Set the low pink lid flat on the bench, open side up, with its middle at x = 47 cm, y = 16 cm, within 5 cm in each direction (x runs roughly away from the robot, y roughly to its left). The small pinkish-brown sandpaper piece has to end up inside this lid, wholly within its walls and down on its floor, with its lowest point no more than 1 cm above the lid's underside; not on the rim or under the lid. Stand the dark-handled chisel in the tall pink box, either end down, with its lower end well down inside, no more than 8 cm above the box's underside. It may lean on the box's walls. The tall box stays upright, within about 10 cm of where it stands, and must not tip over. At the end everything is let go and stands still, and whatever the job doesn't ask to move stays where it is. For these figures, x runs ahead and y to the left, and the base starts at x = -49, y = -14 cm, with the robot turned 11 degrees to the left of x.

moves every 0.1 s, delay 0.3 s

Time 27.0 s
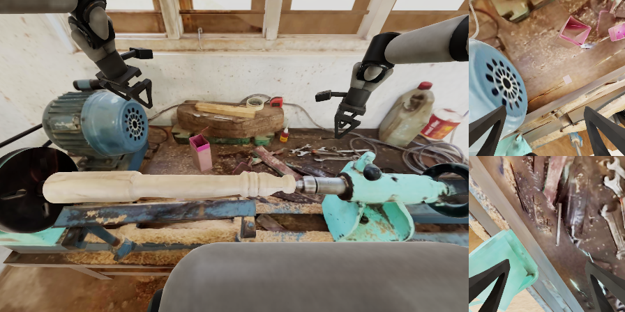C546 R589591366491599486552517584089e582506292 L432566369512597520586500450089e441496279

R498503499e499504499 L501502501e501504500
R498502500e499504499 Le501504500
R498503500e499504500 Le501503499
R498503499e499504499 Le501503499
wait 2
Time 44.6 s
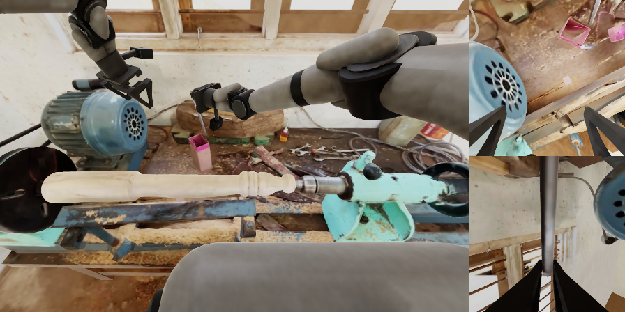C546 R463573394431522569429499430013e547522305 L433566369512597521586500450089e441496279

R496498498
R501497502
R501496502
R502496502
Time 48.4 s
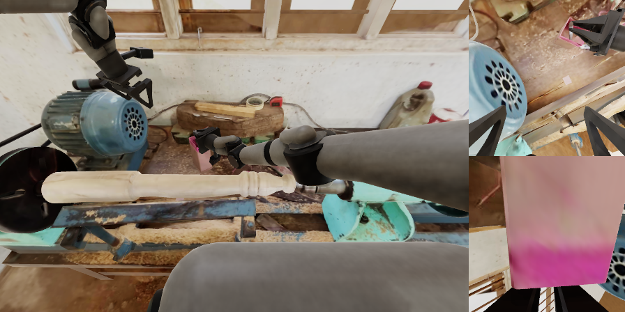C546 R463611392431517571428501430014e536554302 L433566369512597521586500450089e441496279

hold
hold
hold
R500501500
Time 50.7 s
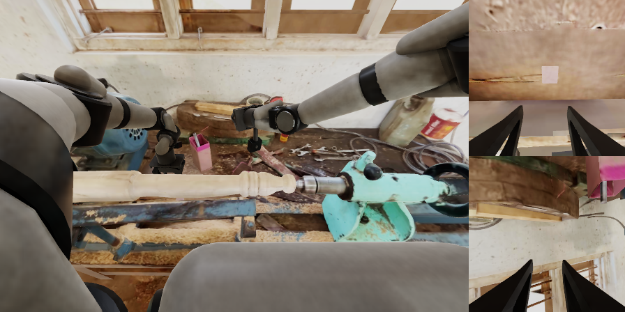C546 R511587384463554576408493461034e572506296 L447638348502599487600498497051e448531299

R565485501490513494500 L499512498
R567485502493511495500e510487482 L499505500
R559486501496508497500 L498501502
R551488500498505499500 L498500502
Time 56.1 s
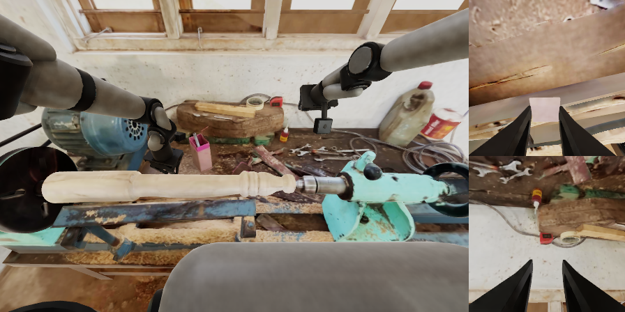C546 R561577383495576565400500492034e583494281 L449616344501600503595500468031e441509287

L501469503515529499500
L505480505514530499500e485496469
L506487504512530499500e483503475
L508495506511530499500
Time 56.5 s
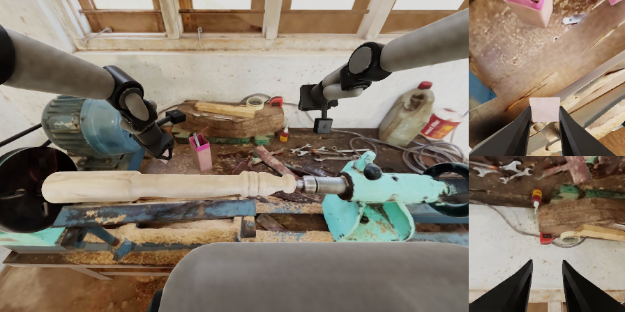C546 R561577383495576565400500492034e583494281 L450596347510596526572511431031e436496269

L511503504510531499500
L513510505508532499500
L512514508507531500500
L513519510506531501500e496520522
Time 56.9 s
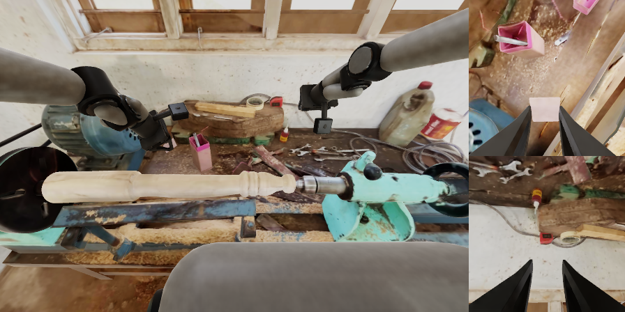C546 R561577383495576565400500492034e583494281 L456591350526590535534526410031e432496263

L521522510505533501500e499524529
L523527511503533503500
L523533510502533505500
L531535513502534506500
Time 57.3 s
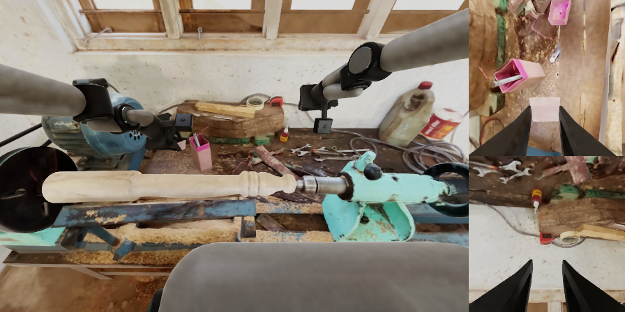C546 R561577383495576565400500492034e583494281 L463595355542586530490537408031e432502271

L535536514502533506500
L538540514501533509500
L541543513501532511500
L547544513503532513500
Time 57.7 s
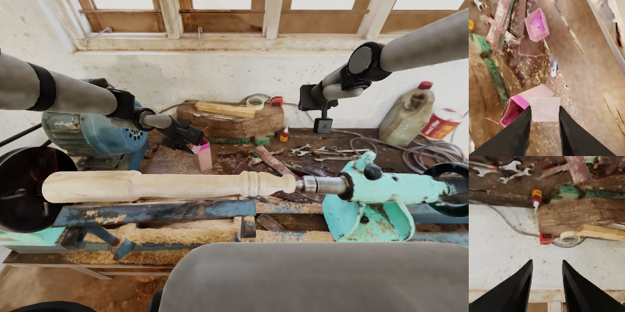C546 R561577383495576565400500492034e583494281 L471605360545588515451538421031e437511285

L550545512504531513500
L553544510506530514500
L555542508507528514500
L557537502508526513500
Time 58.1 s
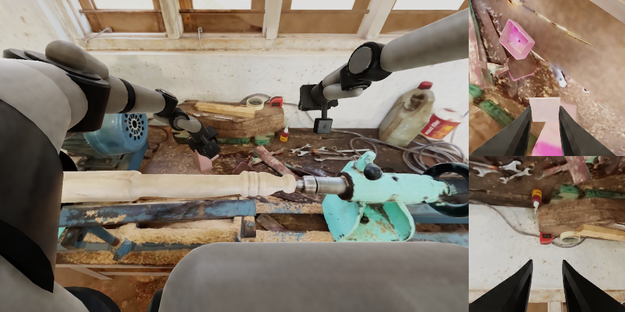C546 R561577383495576565400500492034e583494281 L485621366531595501416528453031e453525300

L557533498509524512500
L547526495510519510500
L538520493509515508500
L524513491506511505500
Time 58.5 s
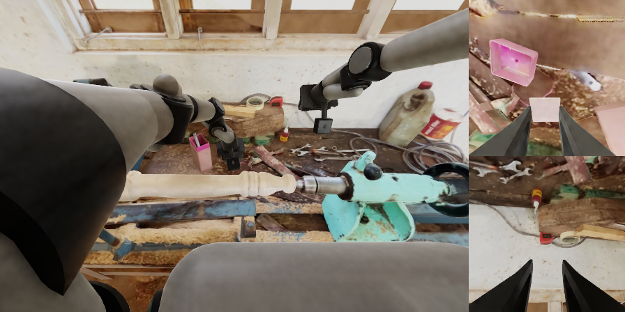C546 R561577383495576565400500492034e583494281 L507637369509600504400509496031e476536307

L516508494505507504500
L506505497503503503500
L501502501
L499501502
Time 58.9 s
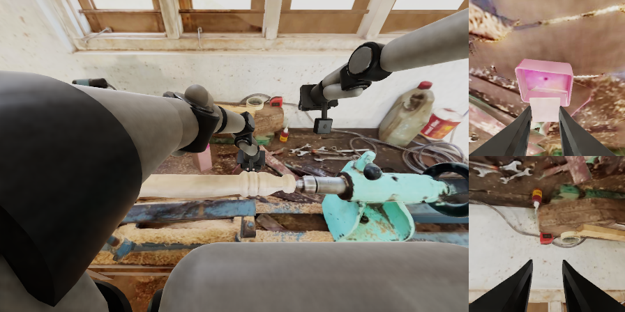C546 R561577383495576565400500492034e583494281 L520643366504599511401503512031e483539307

L499501502
L499501502
L499501502
hold
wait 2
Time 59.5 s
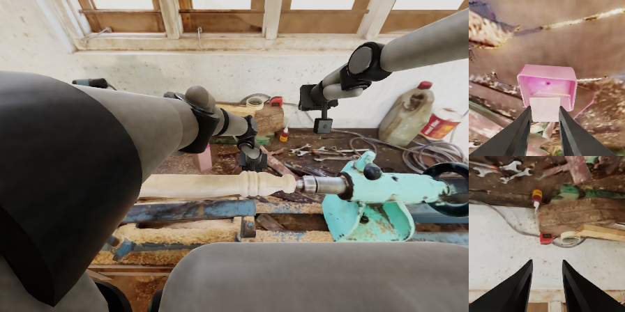C546 R561577383495576565400500492034e583494281 L520644365503599512401501514031e483539307

hold
L499508500
L498516500
L500521500
L502524497
L504520496
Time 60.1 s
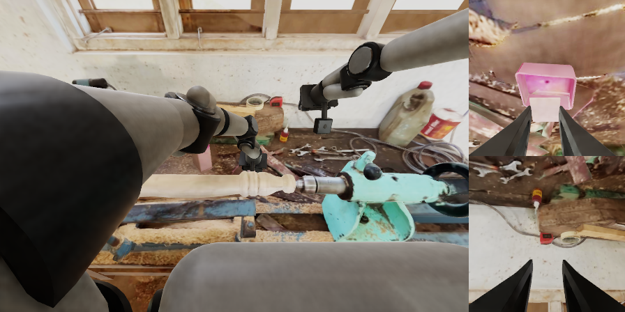C546 R561577383495576565400500492034e583494281 L519645367501599514401499514031e485541307

L505518496
L503511497
L502506496
L502502497
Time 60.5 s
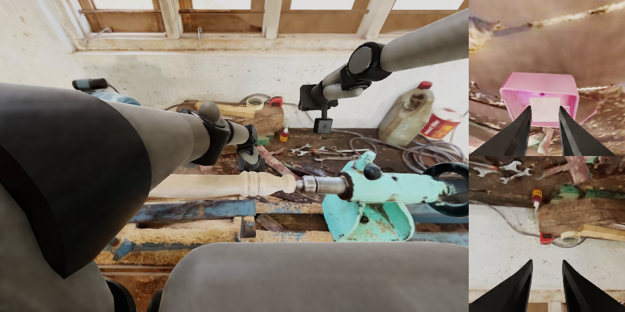C546 R561577383495576565400500492034e583494281 L519652367500599515401498514031e488546306

L502501498
L502501498
L501501498
hold
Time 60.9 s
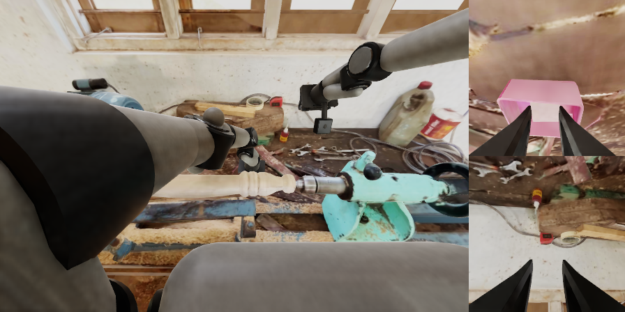C546 R561577383495576565400500492034e583494281 L519654366501599515401499514031e489548305

hold
hold
hold
hold
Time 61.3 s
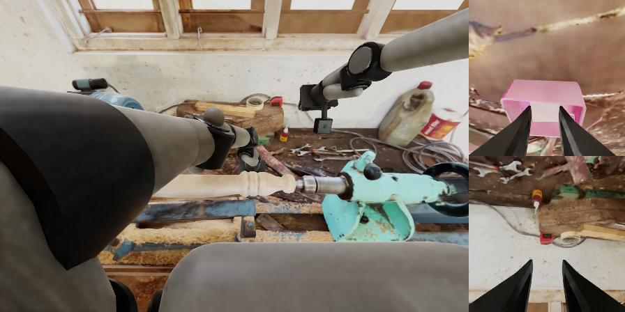C546 R561577383495576565400500492034e583494281 L520654366502599514401500514031e490548305

hold
L500501500500500500514
L500501500500501500509
L500501500500500500506
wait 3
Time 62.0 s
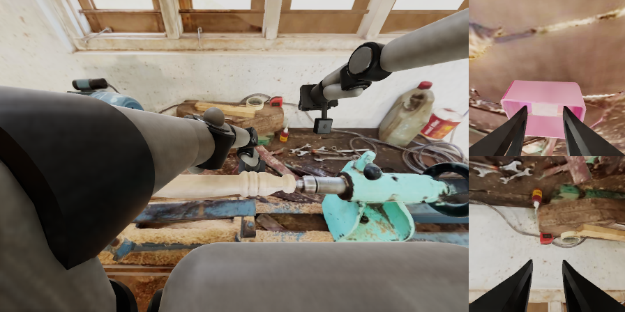C546 R561577383495576565400500492034e583494281 L520654366502599514401500514041e490548305

L501499500
L501498500
L501492499
L497486502
L494480505
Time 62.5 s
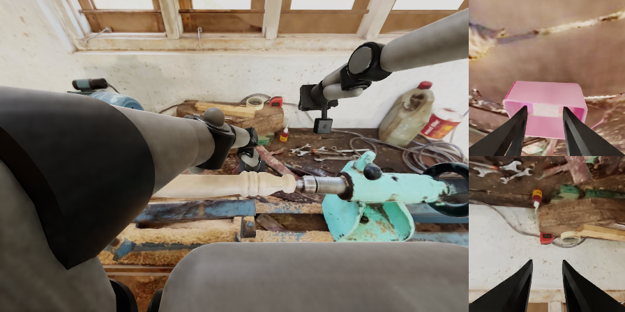C546 R561577383495576565400500492034e583494281 L521654365503599513401501514041e489547306

L493479505
L494483501
L494487500
L494494500501500501540
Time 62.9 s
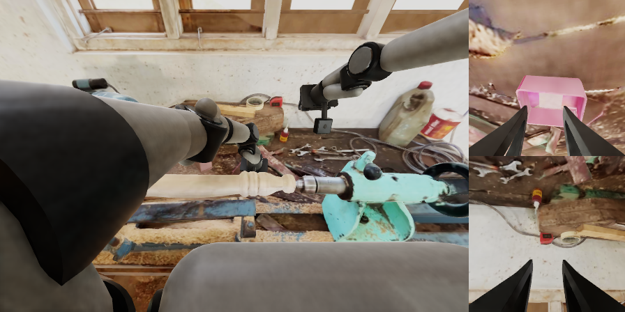C546 R561577383495576565400500492034e583494281 L522648364503599512401502515041e485542306

L495498502501500501540
L496500502501500501536
L498501501500500501516
L497501501500500501506
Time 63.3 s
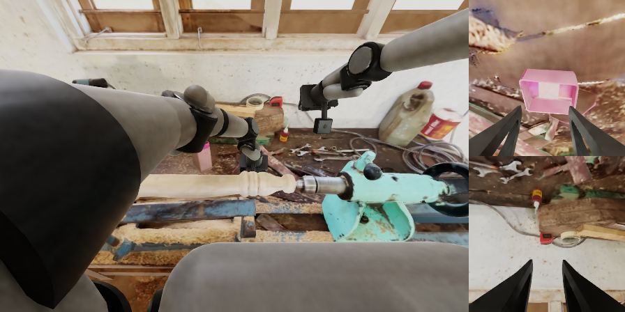C546 R561577383495576565400500492034e583494281 L521644364503599513401501515074e482539307

L497501501
L498500501
hold
hold
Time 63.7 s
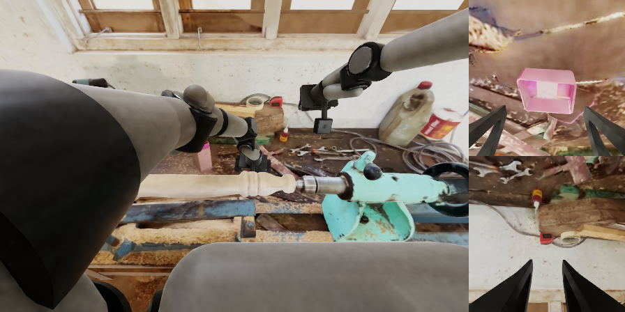C546 R561577383495576565400500492034e583494281 L520644364503599513401501515089e483539307

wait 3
L500507502500501500500
L501514502500502500500
L502518501
L508521496
L508518498
L506517498
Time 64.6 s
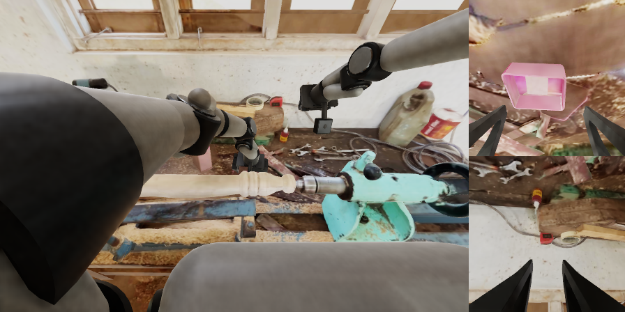C546 R561577383495576565400500492034e583494281 L518647366500599514401498515089e485541306

L505514497
L505512495
L506506497
L505503497
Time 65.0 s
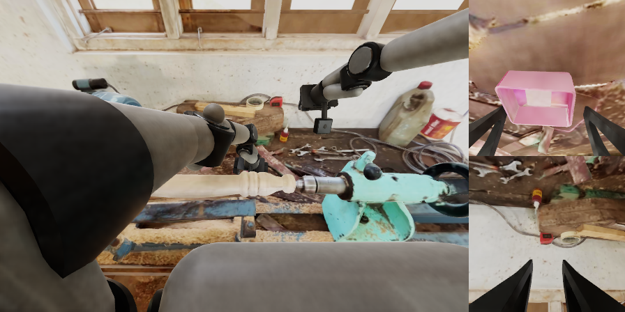C546 R561577383495576565400500492034e583494281 L518653367500599514401498516089e490546305

L503502497500500498476
L502502498500500499476
L501502500500500499487
L501501500500500499492
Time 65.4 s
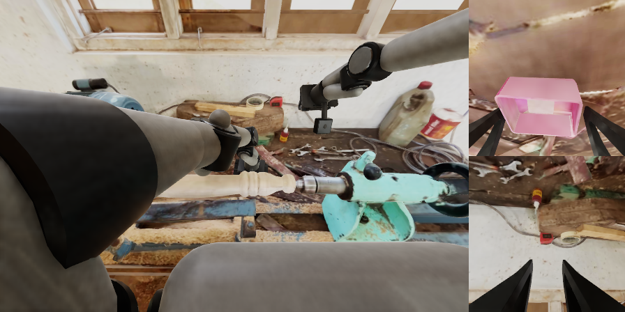C546 R561577383495576565400500492034e583494281 L520655366502599513401500517078e492548305

L502501498499500499492
L503501498499500499492
hold
hold
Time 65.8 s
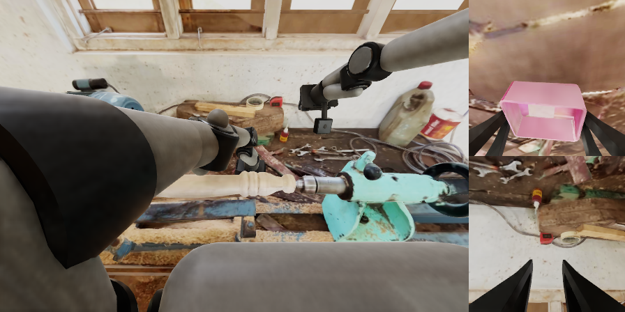C546 R561577383495576565400500492034e583494281 L520654366502599514401499516074e491548305

hold
hold
hold
hold
hold
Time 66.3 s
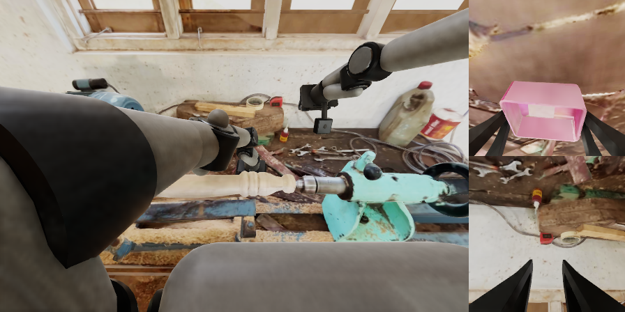C546 R561577383495576565400500492034e583494281 L520654366502599514401500516074e491548305

hold
L500498500
L500496500
L500492500
L495488503
L485487500498499499490
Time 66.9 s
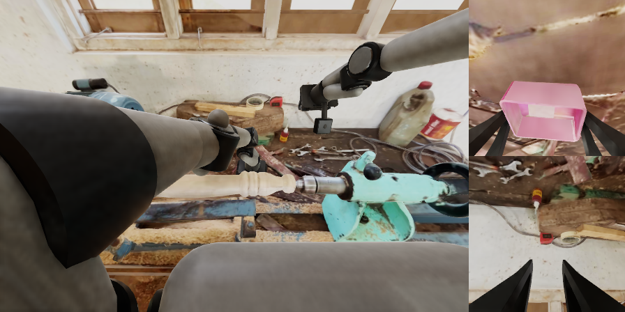C546 R561577383495576565400500492034e583494281 L522654365504599512401502516074e491547305

L478489496496498497490
L461489490494497497490
L451488484493498497490
L438487484495498498490
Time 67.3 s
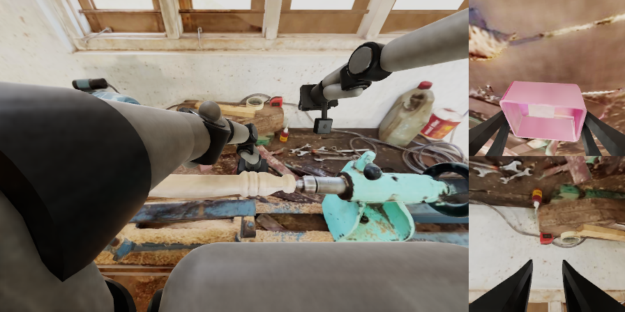C546 R561577383495576565400500492034e583494281 L519650364506599509401505516074e484543306

L431487487496498498490
L428491491499499500490
L428495495501501502490
L433502501503503503490
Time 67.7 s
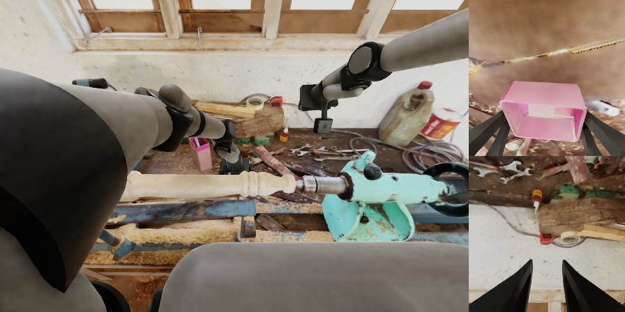C546 R561577383495576565400500492034e583494281 L499645356512599500402511514074e470536306

L437506509506504504490
L449511516508504504490
L462515517507504504490
L476518513506504503490
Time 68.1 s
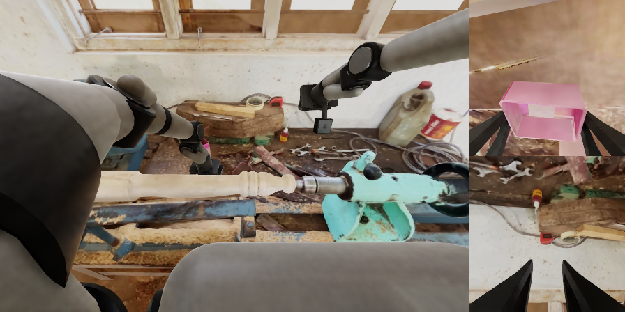C546 R561577383495576565400500492034e583494281 L472644357508600503402507519074e460534303

L488517511505505502490
L499516506503503501490
L501516502e501515500
L501513500
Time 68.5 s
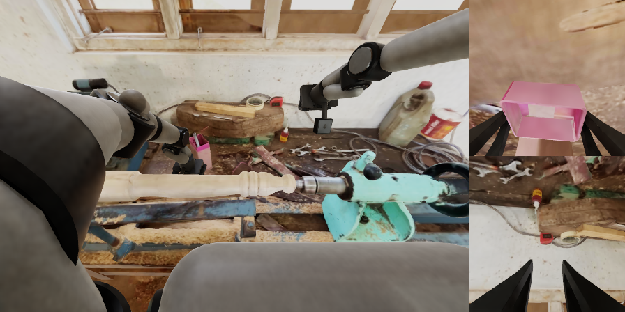C546 R561577383495576565400500492034e583494281 L459650363504599512403501524074e459539303

L498510500
L494505500
L496502501
L498501500
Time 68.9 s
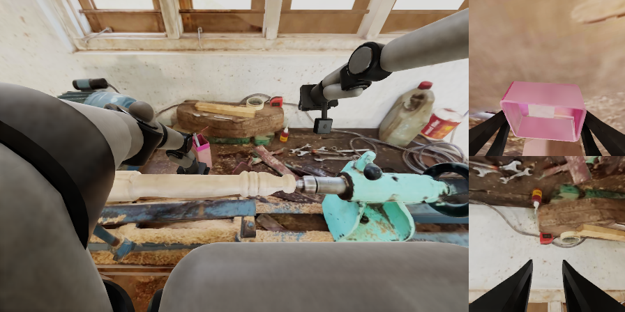C546 R561577383495576565400500492034e583494281 L461654363505599513403501525074e460543304

L498501500
L498501500
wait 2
L499501500500500500517
L499501500500500500517
L500501500500500500513
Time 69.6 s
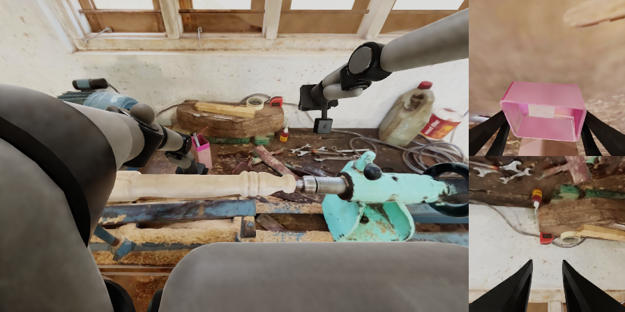C546 R561577383495576565400500492034e583494281 L461655363504599513403501525074e460544303

hold
hold
hold
L499496500
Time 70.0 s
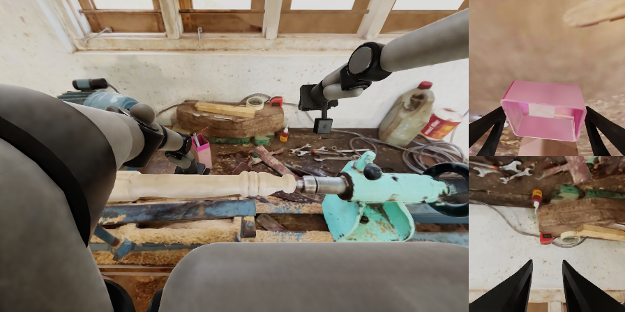C546 R561577383495576565400500492034e583494281 L461655363504599513403501525089e460543303

L499491499
L498480497501502500500
L497468499502503500500
L496460503503502500500
L497458505504501499500
L499466506501498500500
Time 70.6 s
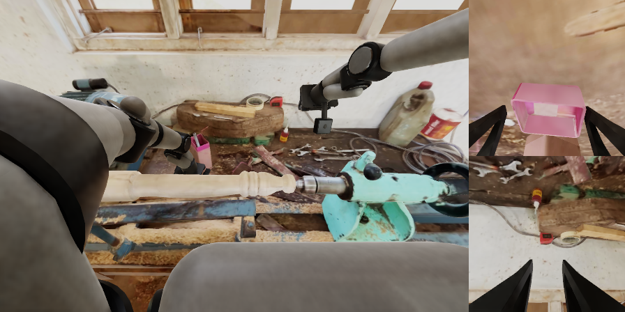C546 R561577383495576565400500492034e583494281 L461649360505599511404501528089e457537302

L499474507499495501500
L499486505498496501500
L502495503
Le496502499
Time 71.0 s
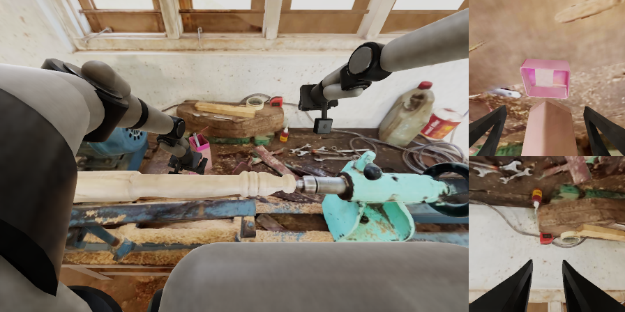C546 R561577383495576565400500492034e583494281 L460635362504599514404500526089e454527300

L502501500e496502499
L500502499
L497502497
hold
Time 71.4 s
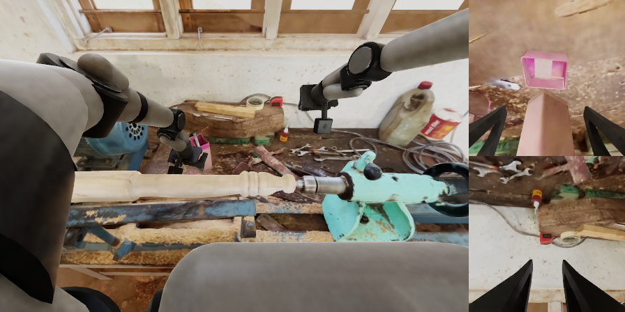C546 R561577383495576565400500492034e583494281 L461633364505599514403501525089e454526300

hold
hold
hold
hold
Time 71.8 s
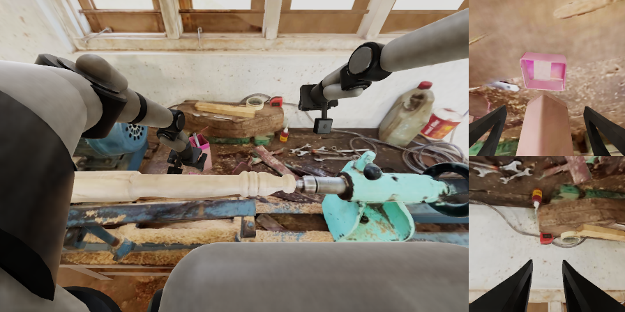C546 R561577383495576565400500492034e583494281 L460633364504599513403500525089e454526300

hold
hold
hold
hold
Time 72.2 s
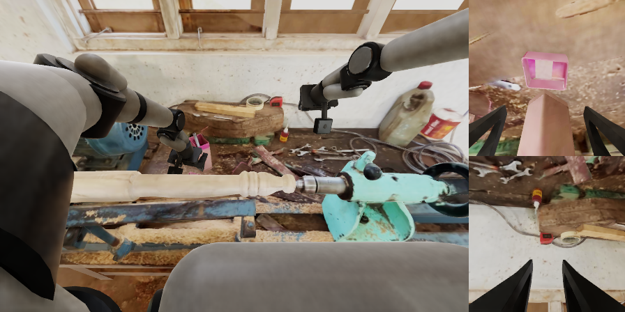C546 R561577383495576565400500492034e583494281 L460633363504599513403501525089e453526300

hold
hold
hold
hold
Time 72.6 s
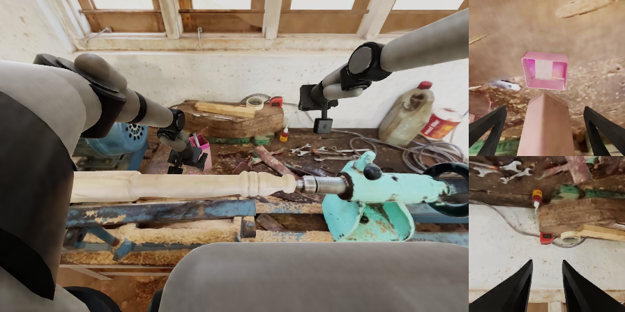C546 R561577383495576565400500492034e583494281 L460633363504599513403501525089e453526300

hold
hold
hold
hold
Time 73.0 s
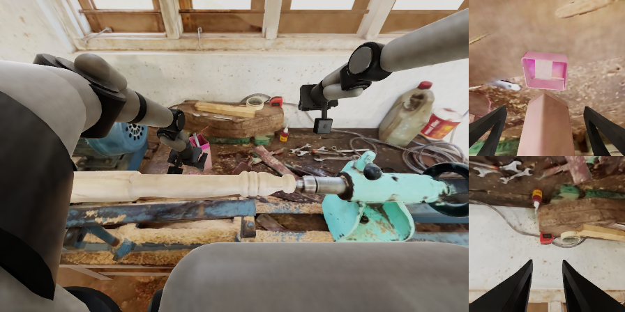C546 R561577383495576565400500492034e583494281 L460633363504599513403501525089e453526300

done
